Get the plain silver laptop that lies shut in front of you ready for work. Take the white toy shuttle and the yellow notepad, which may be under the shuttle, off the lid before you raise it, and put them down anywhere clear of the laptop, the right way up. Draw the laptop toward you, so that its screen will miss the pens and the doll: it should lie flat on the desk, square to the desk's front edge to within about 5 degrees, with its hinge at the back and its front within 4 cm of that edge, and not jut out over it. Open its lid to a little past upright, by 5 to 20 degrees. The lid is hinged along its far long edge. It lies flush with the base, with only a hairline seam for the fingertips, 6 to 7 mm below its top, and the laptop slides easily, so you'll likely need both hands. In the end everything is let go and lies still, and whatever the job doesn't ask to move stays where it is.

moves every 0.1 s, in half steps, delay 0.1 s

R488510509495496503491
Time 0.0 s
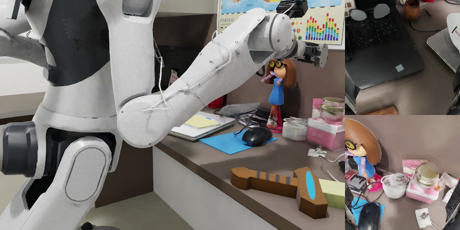C516 R590521461564526573574505433121e487551406 L456548582592530525526500404120e354508506

R474522520489492506491
R460532531482486510494
R451538537478484513500
R467524526488488509500
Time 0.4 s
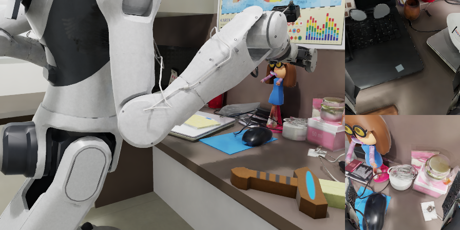C516 R585526465557536573578503437112e487550404 L456548582592530525526500404120e354508506

R465526528488488509500
R458536532480486511500e518484461
R458532534482486510500e522480452
R458534532482486510500
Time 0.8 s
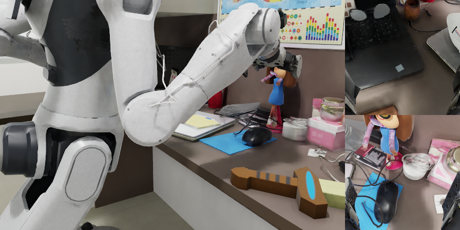C516 R577532471548548573583503444112e490548399 L456548582592530525526500404120e354508506

R452540535480484513500
R458530534484486510500e537474461
R460530533482486510500e547466455
R452540533478482511500
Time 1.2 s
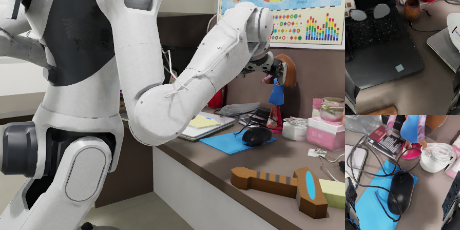C516 R570537477538559571587504451112e494545394 L456548582592530525526500404120e354508506

R458534532482484510500
R458528534482488510500e554470486
R453528539480490513500e570464491
R458526532480488511500
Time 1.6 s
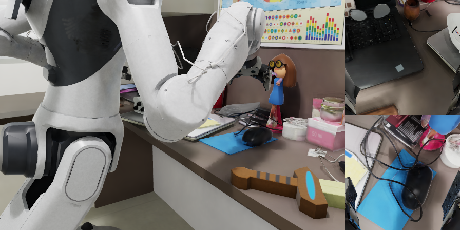C516 R560545484525573564591505459112e505540391 L456548582592530525526500404120e354508506

R457520536480492511500
R452516543478496511500e574470531
R455510547482494510500e584450518
R460510540479494509500
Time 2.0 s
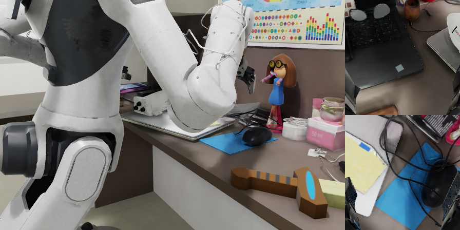C516 R551549493515583554592508462112e518534395 L456548582592530525526500404120e354508506

R454510543476498511500
R454506541477498509500e594414547
R460504540477498507500
R457506544475498508500
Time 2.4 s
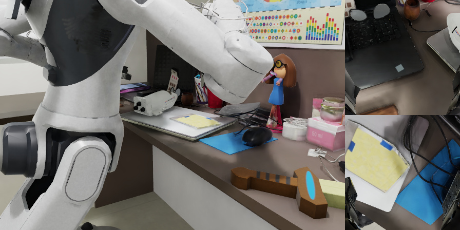C516 R540552501506591540592511462112e535520403 L456548582592530525526500404120e354508506

R459504546479498509500
R458504544479500509500
R453506545475500510500e533432595
R455506545477498509500e523438595
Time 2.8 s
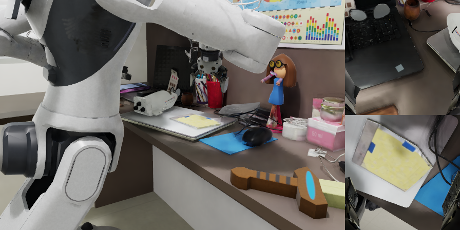C516 R531553510498597525591512460112e545508419 L456548582592530525526500404120e354508506

R461504547481502506500
R455506549483506506500
R449504548483504508500
R449504546485504505500e484464587
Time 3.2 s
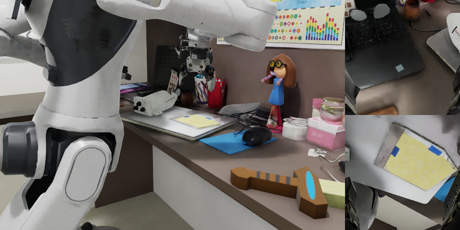C516 R522555518493599513589512457112e547500436 L456548582592530525526500404120e354508506

R452504550484508503500
R450504552486508501500
R448504550488510503500
R445502549488510503500
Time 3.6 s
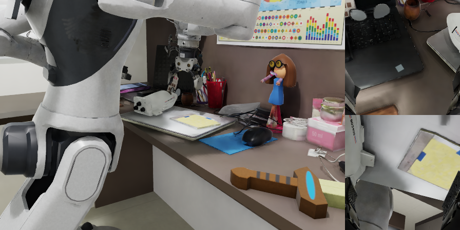C516 R510556529489599502586510450112e541494455 L456548582592530525526500404120e354508506

R446502551488510503500e454472578
R468502534492506500500
R476502530493506497500
R470502531492508502500
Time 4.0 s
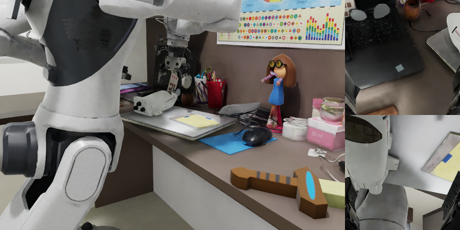C516 R502556537488599496583508445112e534490468 L456548582592530525526500404120e354508506

R462500531492506502500
R471502527494506501500e467474536
R483502518e477470526
R493500516498504498500
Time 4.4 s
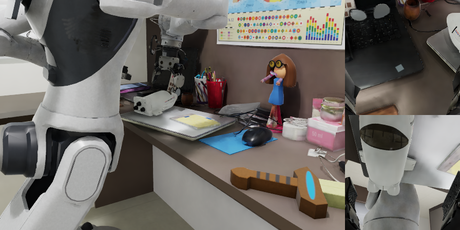C516 R495556543486599492581507441112e527488475 L456548582592530525526500404120e354508506

R492500512
R486500511496504501500
R488502511e480478519
R488502511e480474519
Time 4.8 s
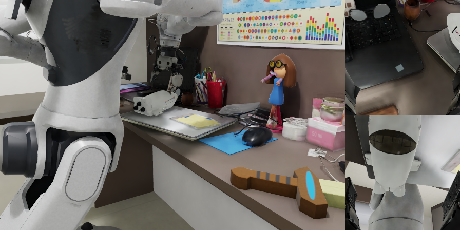C516 R493556545486599490579505439112e524486478 L456548582592530525526500404120e354508506

R496500511497502497500
R494500511
R493500508
hold
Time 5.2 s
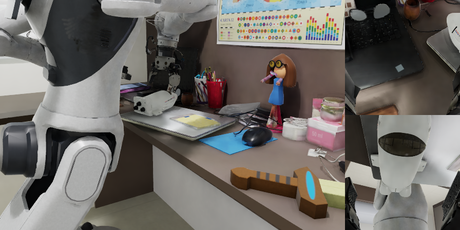C516 R491557547486598489578504438112e520483481 L456548582592530525526500404120e354508506

hold
hold
R493526495500502500500
R488546492500504500500
R488542490
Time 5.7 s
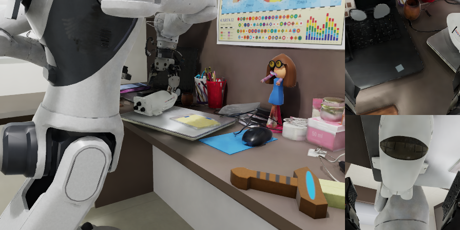C516 R491558548486598489578504437112e520484482 L456548582592530525526500404120e354508506

R494534493
R497532495e497500503
R497532495e495496503
R503524495
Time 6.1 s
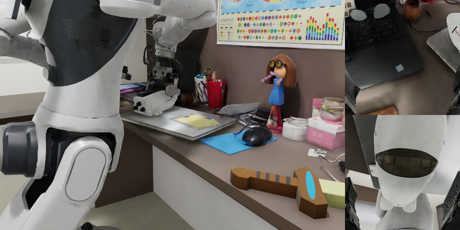C516 R488567546485598489577505436112e519488481 L456548582592530525526500404120e354508506

R500518498
R498514498
R498514498
R498514498
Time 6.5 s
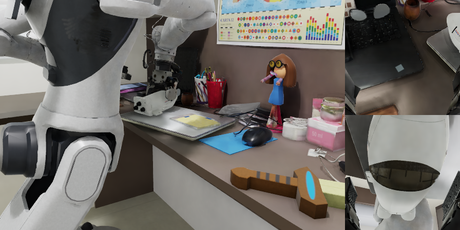C516 R488570545486598489577504436112e519488482 L456548582592530525526500404120e354508506

R500516498e497498503
R500514498e495494503
R502508500500500498460
R502502502500500500460
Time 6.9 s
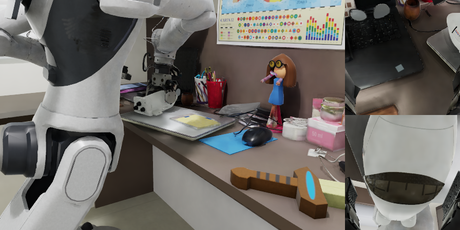C516 R488573545485598489577504436112e518489482 L456548582592530525526500404120e354508506

R500500502500500500460
R500500500500500500460
R500500500500500500460
R500500500500500500460
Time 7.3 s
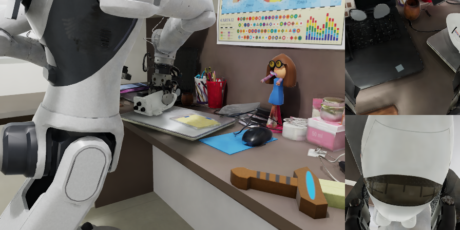C516 R488573545486598489577504436078e518488482 L456548582592530525526500404120e354508506

R500500500500500500460
hold
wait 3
R505484495
R508468490
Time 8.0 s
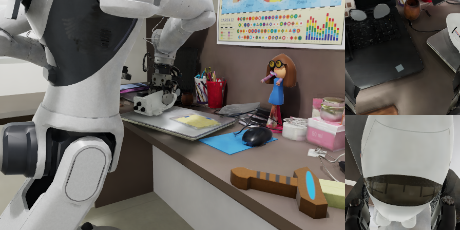C516 R488573545486598488577504437078e519488482 L456548582592530525526500404120e354508506

R525458474500496500490
R536460457500492500460
R538466457502492500460
R537474455502492500460
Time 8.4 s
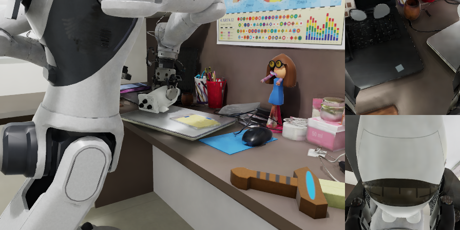C516 R493566539486598488579503439074e525482477 L456548582592530525526500404120e354508506

R542480450500492500490e542460458
R550484446500492500490e541458454
R535488466
R533494464500496500490
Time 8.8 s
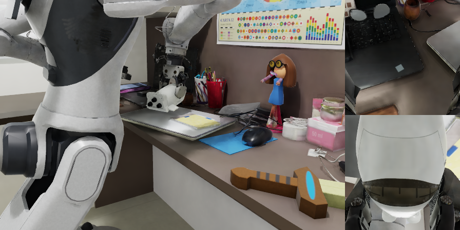C516 R501563529487598487582504443074e533476469 L456548582592530525526500404120e354508506

R536496451500492500490
R551498442500492500490
R535498462
R535498462502496500490e515472468
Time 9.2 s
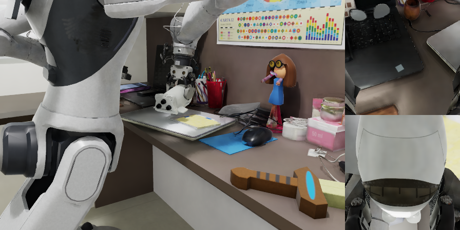C516 R507563521487598486585504447074e538473462 L456548582592530525526500404120e354508506

R539496453502492500490e518468459
R553496441500494498490
R535498462
R533498462500496500490
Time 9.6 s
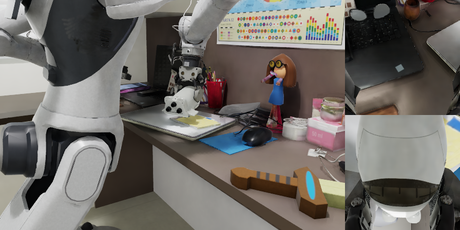C516 R515562511488598486587504451074e543469452 L456548582592530525526500404120e354508506

R539498453500492500490
R551498442500492498490
R532498460
R533496462500496500490
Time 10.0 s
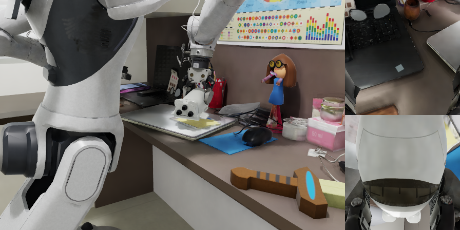C516 R522563503488598486589504455074e545466445 L456548582592530525526500404120e354508506

R541496452500494500490
R551498442500494498490
R533498462
R533498462500496500490e507500457
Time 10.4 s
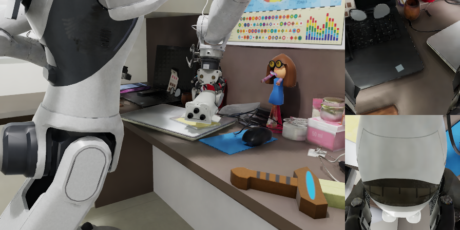C516 R530562493489598485591504459074e547464435 L456548582592530525526500404120e354508506

R541498452500492500490e506500445
R548498440500494500490
R530498461
R533498462500496500490
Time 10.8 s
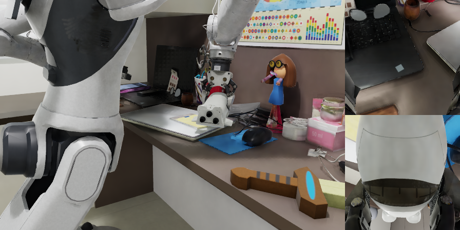C516 R537563484489598485593504463074e548464427 L456548582592530525526500404120e354508506

R539498453500492500490
R551498442500494498490
R533496462
R533496462500496500490
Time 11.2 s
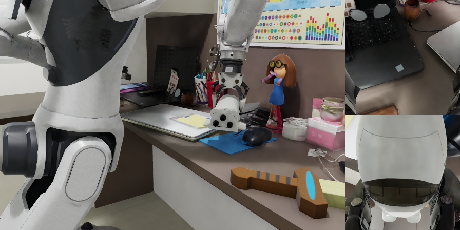C516 R545563474490598484594504467074e548463417 L456548582592530525526500404120e354508506

R539498453502492500490
R550498440500494498490
R533498462
R533498464500496500490
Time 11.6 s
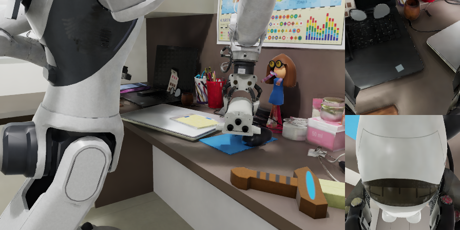C516 R552562465491598483596504472074e547462409 L456548582592530525526500404120e354508506

R541498452502492500490
R552498439500494498490
R535496462
R535504464500498498490
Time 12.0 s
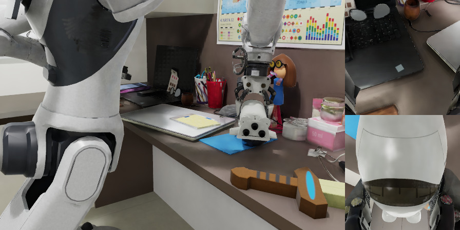C516 R559563456491598483597504476074e545463402 L456548582592530525526500404120e354508506

R541512454502494500490e490498475
R549516442e489502470
R531506464
R528518469500498498490
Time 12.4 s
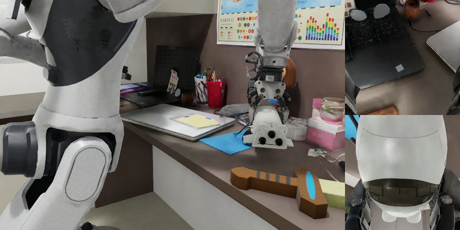C516 R566565448492598483598505479074e544463397 L456548582592530525526500404120e354508506

R530530469
R530536461
R522526471
R515524482
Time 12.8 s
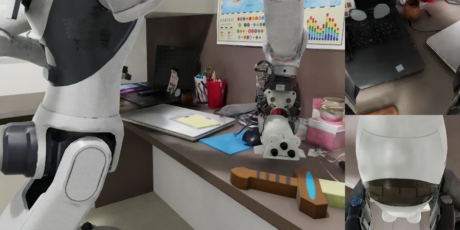C516 R571570442493598483598504481074e543465395 L456548582592530525526500404120e354508506

R508524490500498500490
R505524493
R505518495
R507516496
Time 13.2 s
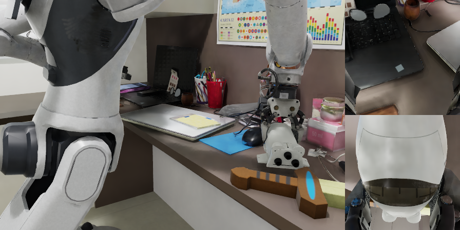C516 R573575439492598483598504481074e544468396 L456548582592530525526500404120e354508506

R505512497
R503512497
R502514500
R502512500
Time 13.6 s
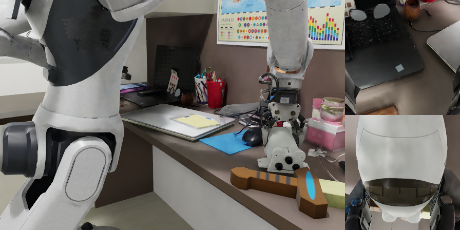C516 R573577439492598483598504481074e545469397 L456548582592530525526500404120e354508506

R502508498500500500535
R503502497500500500535
R502500500500500498530
R502500500500500498511
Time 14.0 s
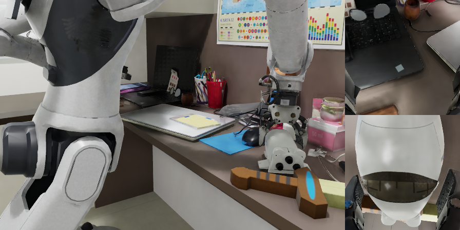C516 R573578439492598483598504481101e545469397 L456548582592530525526500404120e354508506

hold
hold
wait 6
R498478502
R499456504
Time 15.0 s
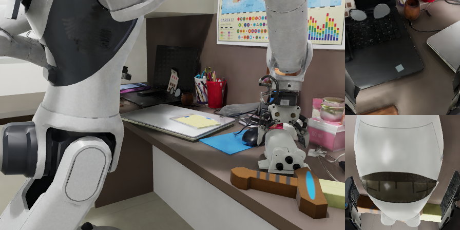C516 R574579439493598483598504481107e545469397 L456548582592530525526500404120e354508506

R495434513502498502500
R490422519502496502500
R472434531504486499512
R455452539506478499512
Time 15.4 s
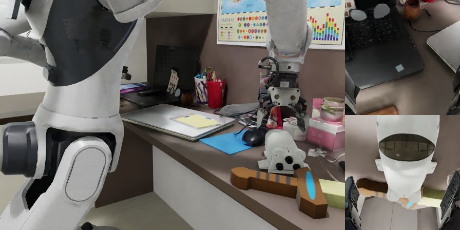C516 R572566441493598483599504484109e542464394 L456548582592530525526500404120e354508506

R461474527504482501509
R462484531504482501500
R451488539506476501500
R448488542506476501500
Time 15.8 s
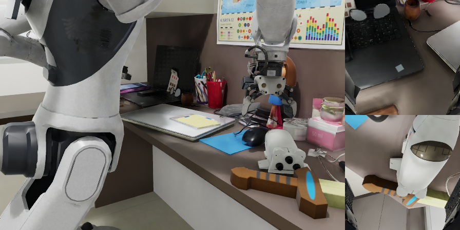C516 R564561447495599486600505497119e541462393 L456548582592530525526500404120e354508506

R455494547504478501500
R457500557504476499500
R458504558504476499500
R458506558504478501500
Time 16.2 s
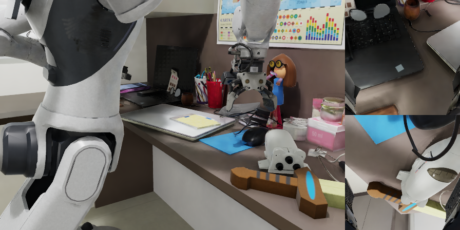C516 R555560457497599489599504514119e542460397 L456548582592530525526500404120e354508506

R458506562504478501500
R457506565504476501500
R457506565504476501500e517514549
R459508564504478501500e515518548
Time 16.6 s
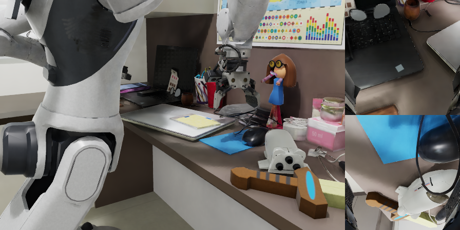C516 R547560470498600492596504529119e545459407 L456548582592530525526500404120e354508506

R457510565504478501500
R459508564504478501500
R459508564504478501500
R459508564504478501500
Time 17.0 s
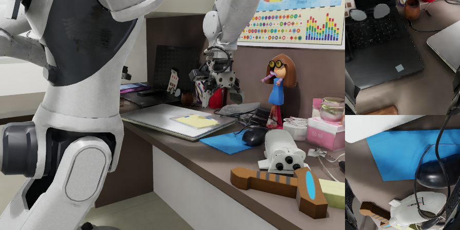C516 R539562483499600495590503543119e548461418 L456548582592530525526500404120e354508506

R458512562504480501500e506524556
R463514555504484501500e505528550
R467516546502488502500
R476512538500492500500
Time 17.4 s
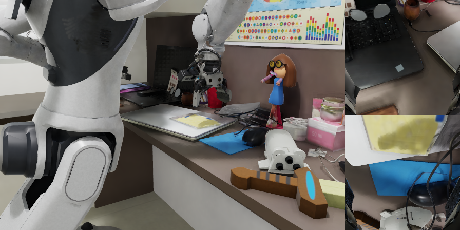C516 R532564494499600498584502554119e548464428 L456548582592530525526500404120e354508506

R485508524
R486508519500496500500
R485508518
R485508518
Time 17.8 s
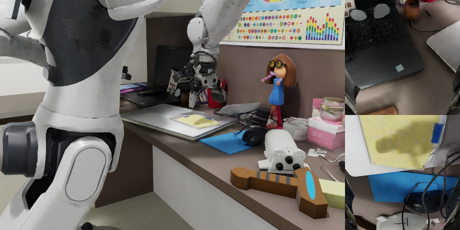C516 R529566499499600498582502557119e548466434 L456548582592530525526500404120e354508506

R489508515e502516510
R488508513500498502500e502516508
R488508513
R490506512
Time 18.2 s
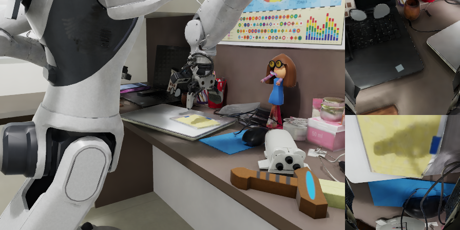C516 R527567501499600498582502557119e548468437 L456548582592530525526500404120e354508506

R490504512
R493502508
R495502503
hold
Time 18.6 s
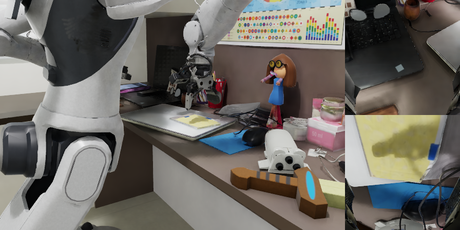C516 R526568503499600498581502558119e548469439 L456548582592530525526500404120e354508506

hold
R499522496
R499538494500504500500
R500542492
R499534494
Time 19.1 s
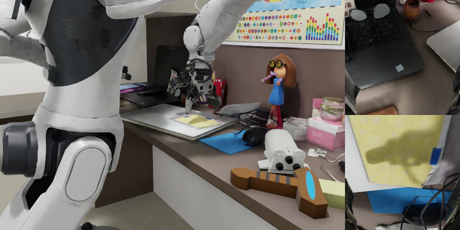C516 R526572503499600499582502557119e548471439 L456548582592530525526500404120e354508506

R499528496500502500500
R498524498
R498520498
R498518500e502520500
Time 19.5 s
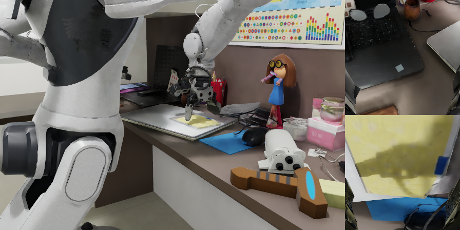C516 R526577503499600499583501556119e548474440 L456548582592530525526500404120e354508506

R500514500e502518498
R498512498
R500514500
R500512500
